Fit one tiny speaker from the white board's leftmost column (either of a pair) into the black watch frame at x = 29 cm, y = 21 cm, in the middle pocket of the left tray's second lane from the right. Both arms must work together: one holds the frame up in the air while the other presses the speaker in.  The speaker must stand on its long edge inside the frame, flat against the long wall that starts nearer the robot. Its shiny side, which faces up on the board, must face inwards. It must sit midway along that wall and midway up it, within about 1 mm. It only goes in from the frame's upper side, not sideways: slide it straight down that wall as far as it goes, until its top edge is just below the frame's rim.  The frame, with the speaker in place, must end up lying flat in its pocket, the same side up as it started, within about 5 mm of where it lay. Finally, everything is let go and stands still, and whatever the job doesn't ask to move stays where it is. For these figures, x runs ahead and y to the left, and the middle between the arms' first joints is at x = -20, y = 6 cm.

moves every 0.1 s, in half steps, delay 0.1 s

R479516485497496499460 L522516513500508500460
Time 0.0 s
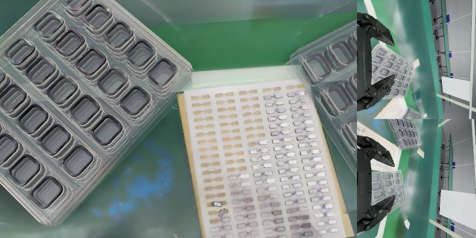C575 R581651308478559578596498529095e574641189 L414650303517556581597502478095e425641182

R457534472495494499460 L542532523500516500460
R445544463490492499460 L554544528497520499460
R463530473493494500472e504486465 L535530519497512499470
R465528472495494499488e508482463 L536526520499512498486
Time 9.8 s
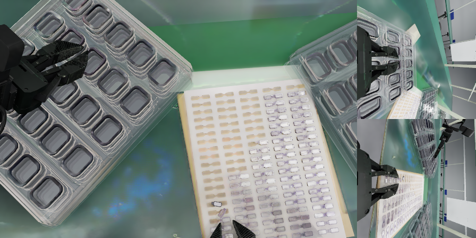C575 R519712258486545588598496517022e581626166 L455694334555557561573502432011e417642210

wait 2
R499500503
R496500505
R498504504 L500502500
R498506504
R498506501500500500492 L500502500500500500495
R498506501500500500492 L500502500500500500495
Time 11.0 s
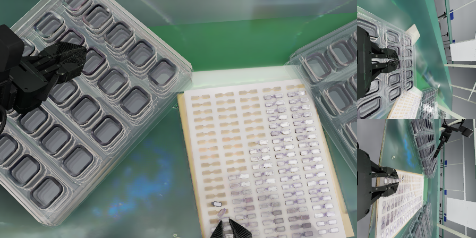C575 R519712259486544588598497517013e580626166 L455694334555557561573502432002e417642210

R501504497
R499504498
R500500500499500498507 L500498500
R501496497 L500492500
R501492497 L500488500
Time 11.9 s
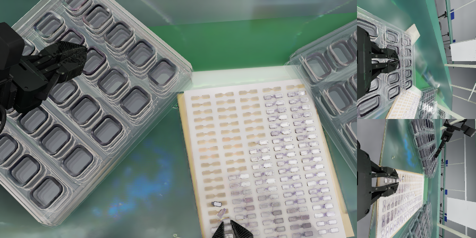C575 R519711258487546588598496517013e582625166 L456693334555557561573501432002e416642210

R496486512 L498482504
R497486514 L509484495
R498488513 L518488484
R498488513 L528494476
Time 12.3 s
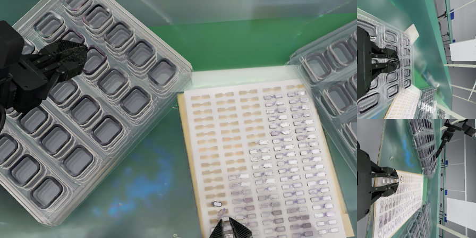C575 R519709259486546588598496517013e583625166 L457691333555557561573502432002e417642209

R498488515 L531496474
R497490511 L533496473
R500492507 L530496472
R500494504 L520496483e493498485
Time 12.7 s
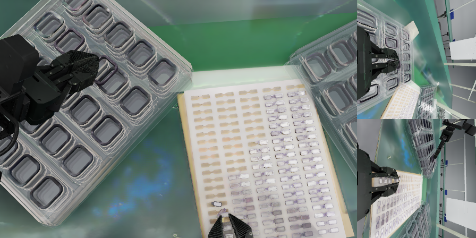C575 R519708261486546588598496517013e583625166 L462691327555557561573502432002e418643204

R500494504 L512498493e490496495
R499494505 L507502496
R498494504 L507504496
R499496503 L503504501
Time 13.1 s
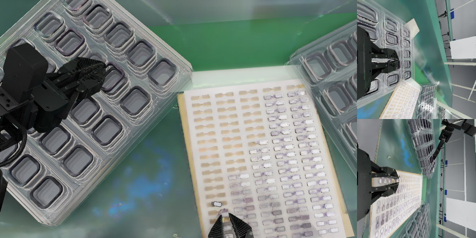C575 R519708261486545588598496517013e583625166 L465692325555557561573501432002e418643202

L501498502502500499540
L503492498500500500540
L506492494500500500538
L509492492500500500520
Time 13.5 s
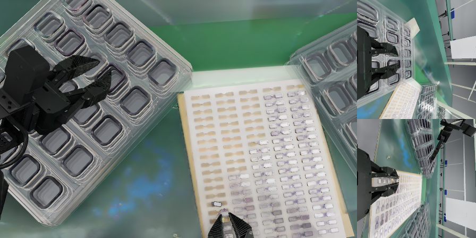C575 R518708261486545588598496517013e583625166 L465692325555557561573501432032e418643202

L508496490499500498508
L507494496
L504494495
L506494494
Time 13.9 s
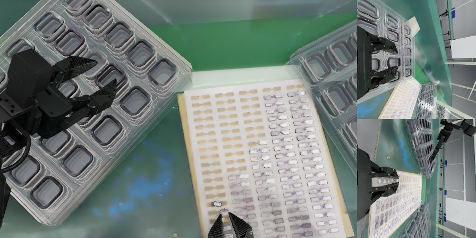C575 R518708261486545588598496517013e583625166 L466692323556558560573500432045e418643201

L506494494
L506496494499500498500e492496498
L503496498e491496501
L500494500
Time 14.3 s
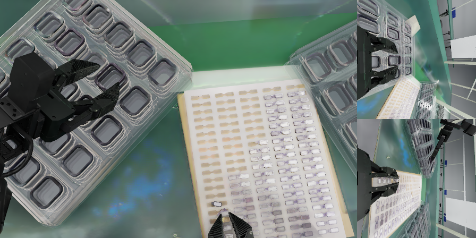C575 R518708261486545588598496517013e583625166 L467692321556558560573499432045e418643200

L499492503
L499494503
L499494503
L499494503
L499494503
L499496503
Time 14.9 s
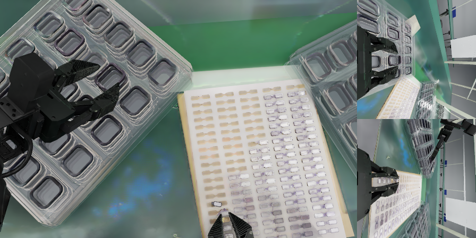C575 R518708261486545588598496517013e583625166 L468692321556558559573499432045e417642200

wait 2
L500504500
L501508497
L500514496
L501518495
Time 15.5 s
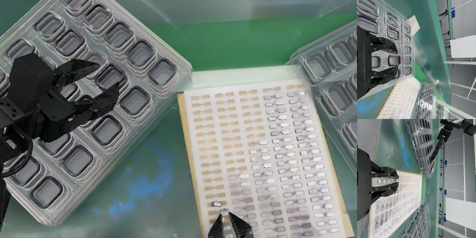C575 R518708261486545588598496517013e583625166 L467692321556557560573499432045e417642200

L502514496498500501460
L502508496498500501460
L503504498500500500462
L503504498500500500462
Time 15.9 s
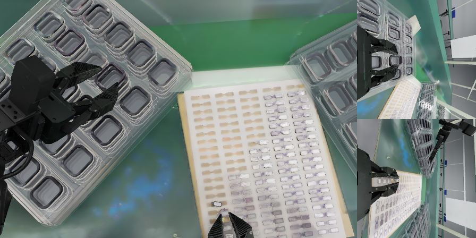C575 R518708261486545588598496517013e583625166 L467693321556557560573500432038e417643199

L502504496500500500462
R498486513497496499500 L502496496
R498474527495492499500 L502486496
R503464536495490499500 L510472497502502503490
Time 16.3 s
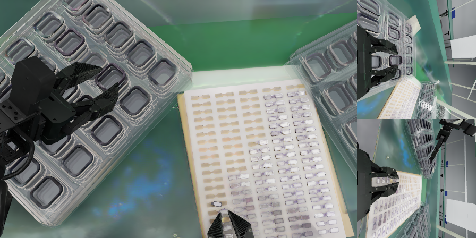C575 R518707263485547587598496520013e585625167 L467693321556557560573500432038e417642199

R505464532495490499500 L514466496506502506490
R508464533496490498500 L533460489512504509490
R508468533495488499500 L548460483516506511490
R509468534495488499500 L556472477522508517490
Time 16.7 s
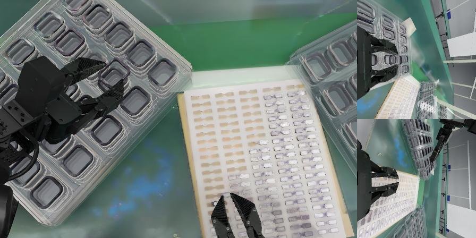C575 R519701270479551583596496527013e591623169 L471686320553556563572508431038e417642197

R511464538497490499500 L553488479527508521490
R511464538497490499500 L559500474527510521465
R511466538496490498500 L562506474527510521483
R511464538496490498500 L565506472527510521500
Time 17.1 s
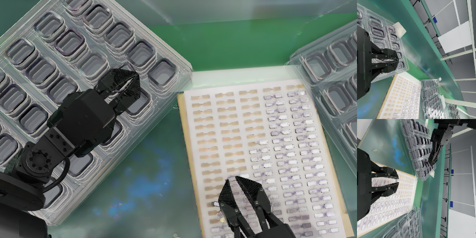C575 R521695276473555579594496535013e598621173 L481682317548551572566533433000e417641193

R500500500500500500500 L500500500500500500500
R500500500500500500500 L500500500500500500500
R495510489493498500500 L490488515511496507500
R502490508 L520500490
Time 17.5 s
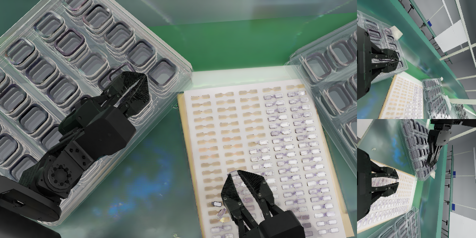C575 R522693278471556577593496537013e600621175 L484682317545548575563542435000e417641192

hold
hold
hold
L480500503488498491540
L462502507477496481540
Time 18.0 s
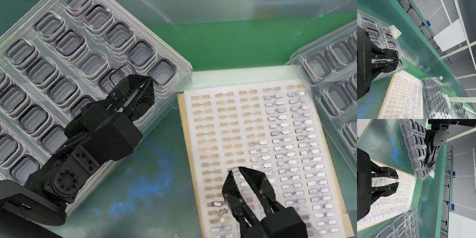C575 R522693279471556578593496537013e600621176 L485683315547549574563540434003e417641192

L440496518476492480540
L441494519476492480531
L460494515487496489519
L467496515488496491510
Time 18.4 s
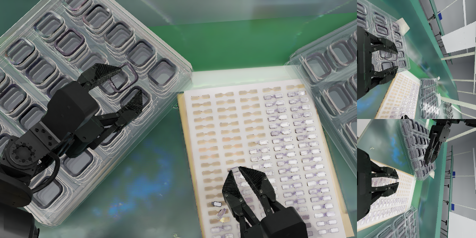C575 R522693279471556578593496537013e600621176 L477683317552554566569519431048e417641193

L472504508483496487500
L464498515486494488500
L478498511493496492500
L484502512496498498500
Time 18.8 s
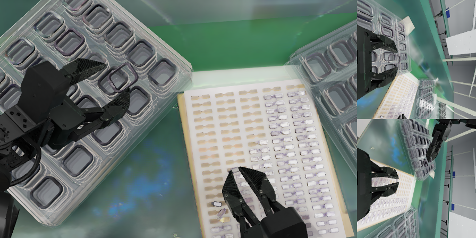C575 R522693279471556578593496537013e600621176 L472684318555556562572506431054e416642196

L489506509495500496500
L486506511
L485506509496498498500
L489504509
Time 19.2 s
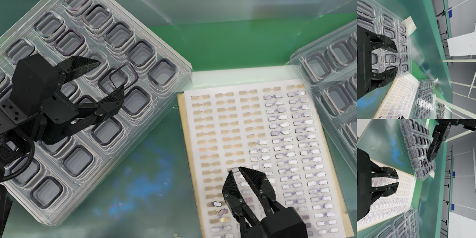C575 R522693279471556578593496537013e600621176 L470685319556557561572503431054e416642198

L487504510496498498500
L491504508
L494500506
L498498504
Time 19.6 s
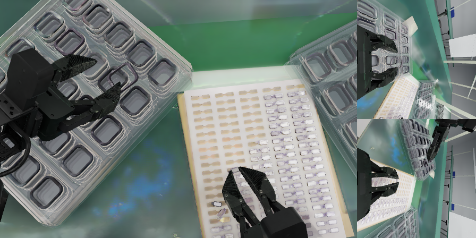C575 R522693279471556578593496537013e600621176 L468686321556558560573501432054e416642200

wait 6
L511506498502512496500
L521512496503522493500
L520520497504526495500
L523518500504528495500
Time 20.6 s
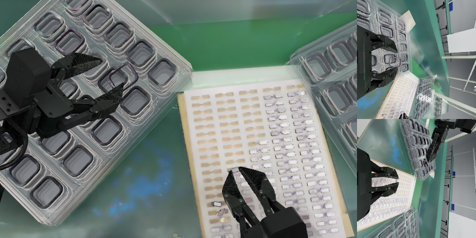C575 R522693279471556578593496537013e600621176 L471687321564554555566499424054e414642202

L513518499502516499500
L505516501
L504516500
L503518501
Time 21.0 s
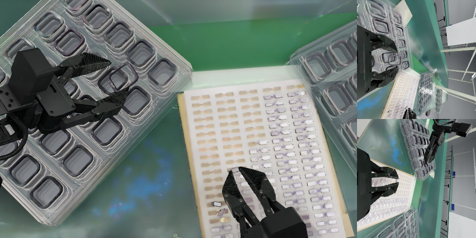C575 R522693279471556578593496537013e600621176 L473690320569553549558499419054e413641206

L503510501500500500460
L503504498500500500460
L504500500503500501460
L502500499501500502461
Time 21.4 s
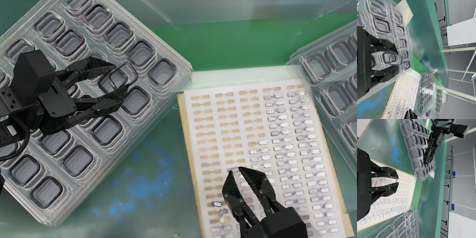C575 R522693279471556578593496537013e600621176 L473692321569553549558499419039e413641206

L502502496500502500461
L503502498500502500461
L499494498
L498488497
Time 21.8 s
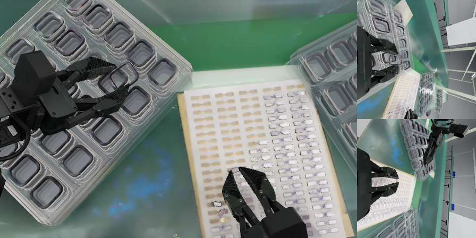C575 R522693279471556578593496537013e600621176 L473692321569553549558500419039e413641206

L490492499494492506490
L484498500488484514490
L486496504489484516490
L494492506489488513490
